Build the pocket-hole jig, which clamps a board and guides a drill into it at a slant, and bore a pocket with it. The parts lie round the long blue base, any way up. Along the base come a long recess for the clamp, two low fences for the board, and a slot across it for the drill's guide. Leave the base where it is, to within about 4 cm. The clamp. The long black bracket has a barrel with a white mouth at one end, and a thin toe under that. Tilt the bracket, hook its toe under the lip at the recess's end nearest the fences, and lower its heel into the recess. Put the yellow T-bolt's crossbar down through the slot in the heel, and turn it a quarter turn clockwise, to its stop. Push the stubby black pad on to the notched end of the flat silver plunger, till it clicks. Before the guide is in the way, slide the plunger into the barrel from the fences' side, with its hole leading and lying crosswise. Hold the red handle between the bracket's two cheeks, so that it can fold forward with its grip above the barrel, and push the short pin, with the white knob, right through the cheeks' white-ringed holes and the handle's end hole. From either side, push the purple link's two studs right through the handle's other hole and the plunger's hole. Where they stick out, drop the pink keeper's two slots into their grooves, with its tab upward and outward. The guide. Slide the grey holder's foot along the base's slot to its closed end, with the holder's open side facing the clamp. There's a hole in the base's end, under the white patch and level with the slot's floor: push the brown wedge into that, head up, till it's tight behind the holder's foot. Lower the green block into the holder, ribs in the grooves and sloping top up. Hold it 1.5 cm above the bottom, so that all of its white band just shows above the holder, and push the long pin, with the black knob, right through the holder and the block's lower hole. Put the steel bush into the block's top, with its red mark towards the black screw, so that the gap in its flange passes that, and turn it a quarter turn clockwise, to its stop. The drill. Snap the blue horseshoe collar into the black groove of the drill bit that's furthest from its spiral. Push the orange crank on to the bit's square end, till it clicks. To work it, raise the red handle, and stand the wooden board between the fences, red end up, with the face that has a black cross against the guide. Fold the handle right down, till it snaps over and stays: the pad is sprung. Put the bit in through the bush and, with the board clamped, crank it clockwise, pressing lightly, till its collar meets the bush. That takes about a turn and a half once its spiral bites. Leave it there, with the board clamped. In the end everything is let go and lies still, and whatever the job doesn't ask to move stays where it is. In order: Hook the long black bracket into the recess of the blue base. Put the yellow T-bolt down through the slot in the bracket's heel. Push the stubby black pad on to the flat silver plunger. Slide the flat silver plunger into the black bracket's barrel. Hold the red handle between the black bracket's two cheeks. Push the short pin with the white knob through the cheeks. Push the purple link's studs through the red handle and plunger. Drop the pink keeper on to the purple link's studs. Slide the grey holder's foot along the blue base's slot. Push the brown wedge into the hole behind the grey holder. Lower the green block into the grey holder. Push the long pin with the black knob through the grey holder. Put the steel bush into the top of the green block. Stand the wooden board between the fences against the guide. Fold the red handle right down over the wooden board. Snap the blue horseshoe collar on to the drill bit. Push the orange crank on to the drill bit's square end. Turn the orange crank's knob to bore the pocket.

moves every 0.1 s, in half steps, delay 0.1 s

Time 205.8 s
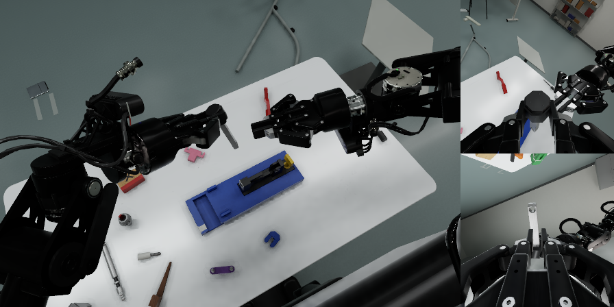C564 R512625324405526484493531595000e624578321 L492616327565541564574449457032e436598225

R541502478501510479500 L490522489490484485490
R546528474499514469500 L491534488486478480490
R544544477502514469500 L488546486483476481490e495498465
R539554486504512470500 L490544485485478482490e498498468
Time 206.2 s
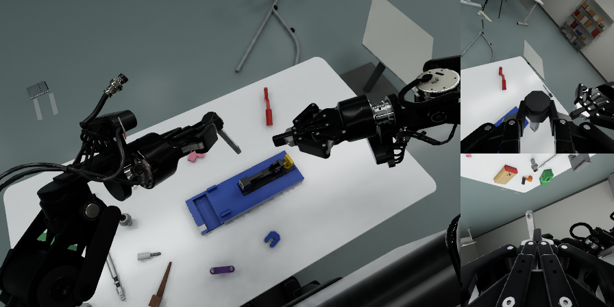C564 R521630320410544493508530595000e633574315 L491622325561538570572436473032e435600219

R529546490502508478500e509504496 L490534489489484487490
R525546494502506480500e505510503 L494532490491486488490
R526560499503506479500 L493532491489484487490
R528568500504506477500 L493538489488484486490
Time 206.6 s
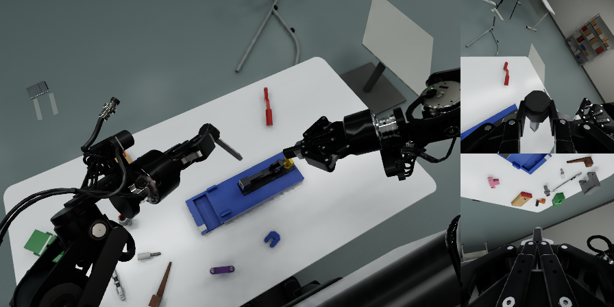C564 R527641319419558500518526595000e634574315 L489628324556538574567427487032e435600215

R517544499501502487500 L495522492493492491490
R516544500501500487500 L496524491493490491490
R521558508503504483500 L495528492492486486490
R526572511505504480500 L494538490489484484490
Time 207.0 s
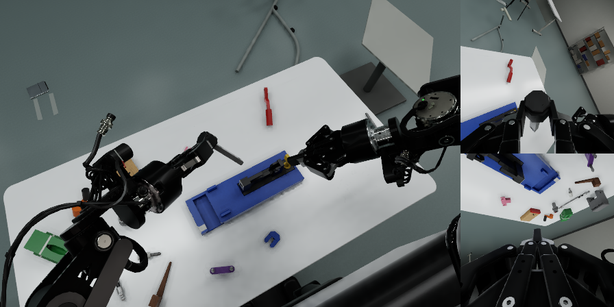C564 R531651320426567504524521595000e631574317 L488634322552537577561421496032e435601213

R517546503503502488500 L495526492492490490490
R514548508503502488500 L496524491492490490490
R515560514504502486500 L495530492491486488490
R520572517506502482500 L494540490489484487490
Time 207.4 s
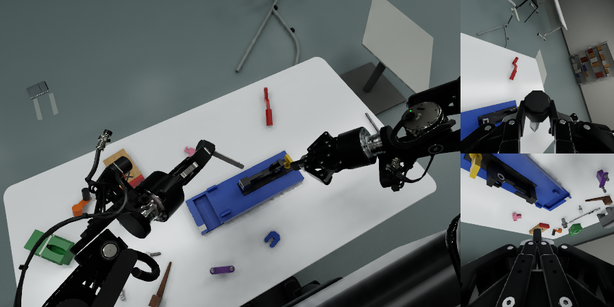C564 R534663322433574507527516595000e626576320 L486639321548538579554416507032e435603211

R514548508503502488500 L498526492492490490490
R511548509502502489500e484524516 L498526492492490490490
R513560517504502489500e479532520 L495530492491486488490
R514570520505500487500 L496540491489484484490
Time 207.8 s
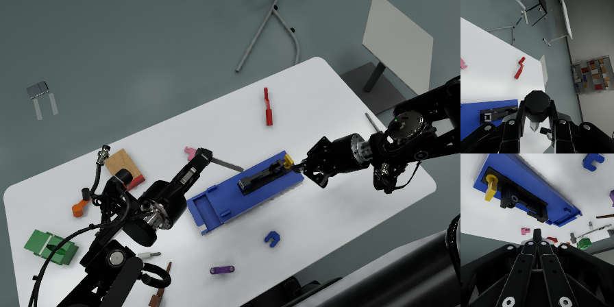C564 R537674326440579510530510595000e621579323 L485645320543539581546413517032e435605210

R509546512503500490500 L500526493492492490490
R509548512502500492500 L500526493493492491490
R508560518503500490500 L497530493492486486490
R513572522503502488500 L499540490489484484490
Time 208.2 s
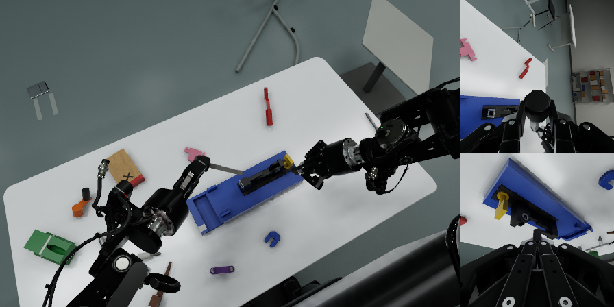C564 R539685329446583513531506595000e616584326 L484651319539540583537411526032e435607209

R506546513502500492500 L502526492492490490490
R505548512502500492500 L501528491492490490490
R504562516504500493500 L497536493490486485490
R505568515504500493500e482552510 L498542492489484484490
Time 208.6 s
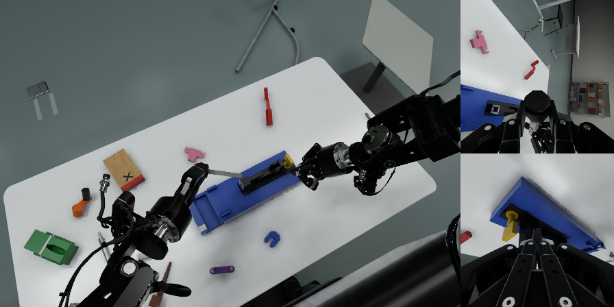C564 R540696333450585515532502595000e611591329 L483658318535542584526410535032e435610209

R504546505e494540506 L496550491488480481490
R498524499 L496558486485476477490
R498514499 L498566485484476476490
R497512501 L496566486484476476490
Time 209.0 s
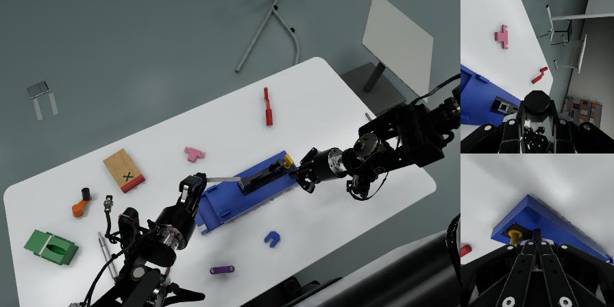C564 R541702334452586516532500595000e609597330 L482669316528546584506411546032e437616209

R498508499 L497568489482476475490
R498506499 L497568489481474477490
R498506499 L501568491484476479490
R498506499 L504560493486478480490
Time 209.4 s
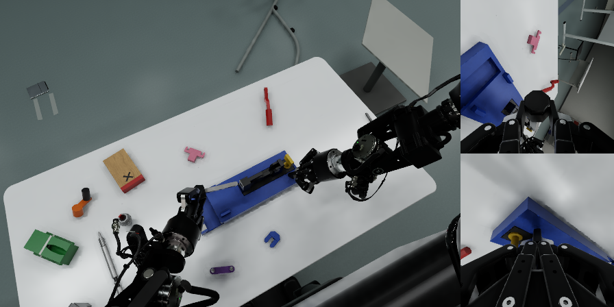C564 R541704334452586516532500595000e608598330 L480682314520552583483419555032e439623210

R498504496 L503544495490484485490
R499504497 L505532499494490490490
R499504497 L506532501495492492490
L508528502495492492490
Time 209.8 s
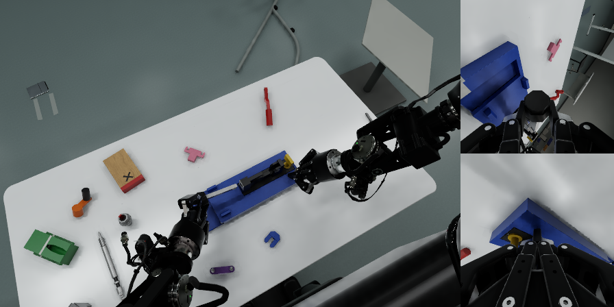C564 R541704334452586516532500595000e608598330 L481691313517555581471424558032e442629210

L507524500497494493490
L504518500499496495490
L504516500498496496490
R498502499 L506514501498496496490
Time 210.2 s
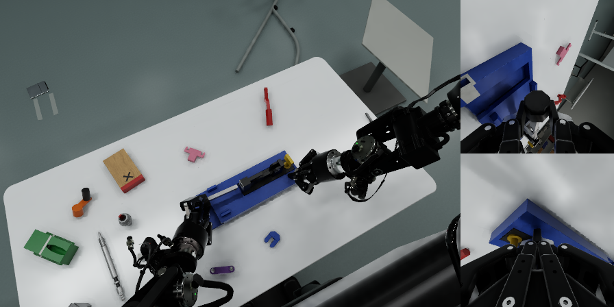C564 R541704334452586516532500595000e608598330 L482695313516557581466426558032e443632211

L506514501498496496490
L503512499
R500502500 L502506501
R500504500
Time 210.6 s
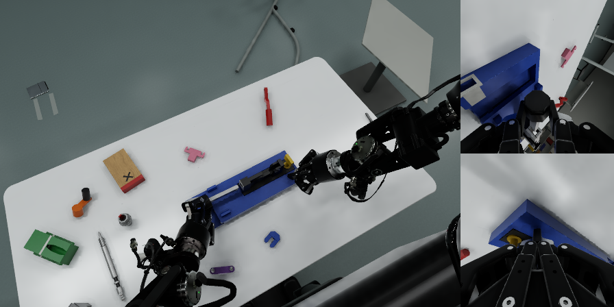C564 R541705334452586516532500595000e608599330 L482697313515557580464428559032e444634212

R500504500
R501504498
R503504499
R503504499
R504504498
R504504498
R504504498
R504504498
R504504498
R504504498
R504504498
R504504498
R504504498
R504504498 L506500501496496495490
R504504498 L512502503492494493490
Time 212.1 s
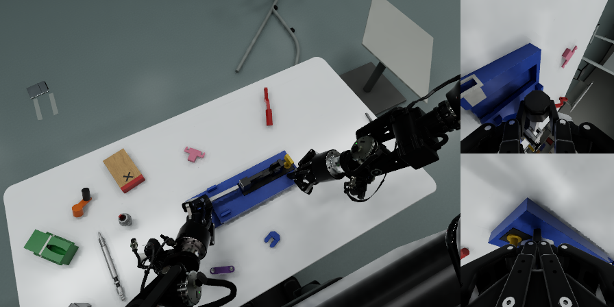C564 R540705334451586516532500595000e608599330 L483698313515558580462429559032e444634212

R504504498 L511498504496498495490
R504504498 L509498505
R504504498 L506500506
R504504498 L504500505
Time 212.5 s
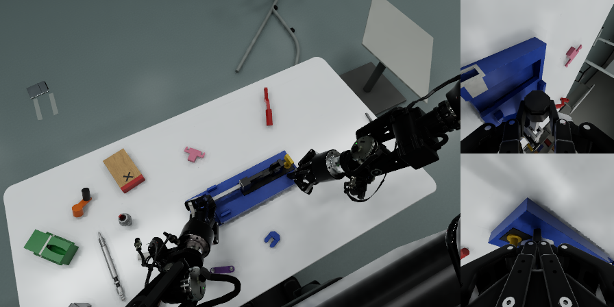C564 R540705334451586516532500595000e608599330 L485697314516559579460431560032e445635213

R504504498 L505500503
R504504498 L505500503
R504504498 L505500503
R504504498 L505500503
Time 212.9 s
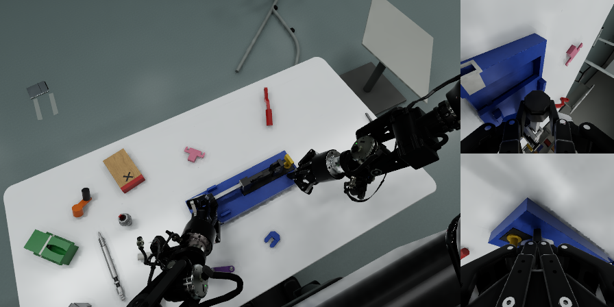C564 R540705334451586516532500595000e608599330 L486697315516559579460431560032e446636214

R504504498 L505500503
R504504498 L503500502
R504504498
R504504498
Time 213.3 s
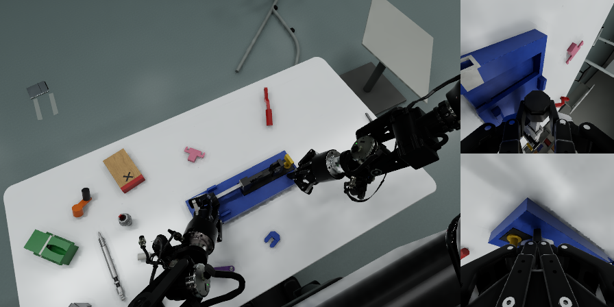C564 R540705334451586516532500595000e608599330 L487697315516559579460431560032e446636216

R504504498
R504504498
R504504498
R504504498
R504504498
R504504498
R504504498
R504504498
R504504498
R504504498
R504504498 L512500507499500502508
R504504498 L526500515497502505500
R504504498 L537498520
R504504498 L537496520
R504504498 L544496519
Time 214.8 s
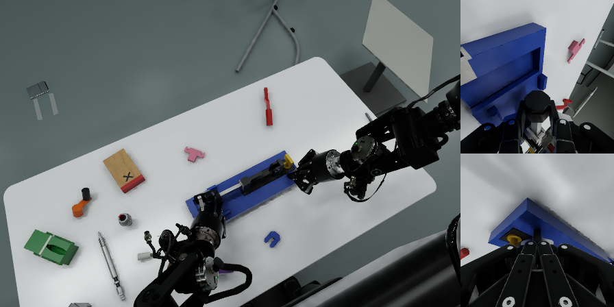C564 R540705334451586516532500595000e608599330 L490698318512562578462430561033e448638220

R504504498 L552494519502504497508
R504504498 L538492514502504497500
R504504498 L529494510
R504504498 L520500509
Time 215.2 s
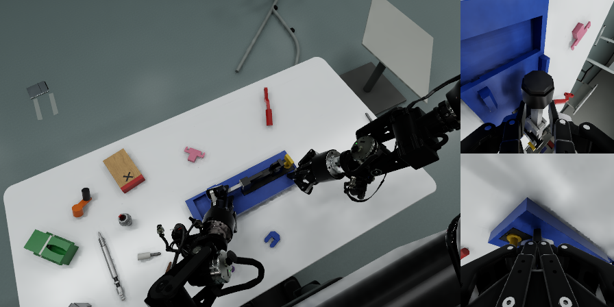C564 R540705334451586516532500595000e608599330 L497697321515561578462430561032e451641224

R504504498 L524500510
R504504498 L515500506
R504504498 L511500504
R504504498 L511500504
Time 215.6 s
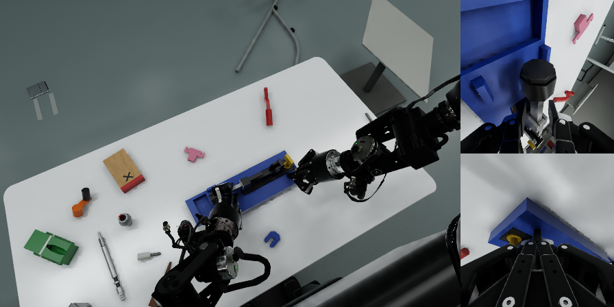C564 R540705334451586516532500595000e608599330 L500697323515561578462430561032e453642226

R504504498 L515500506
R504504498 L515500506
R504504498 L515500506
R504504498 L510500503
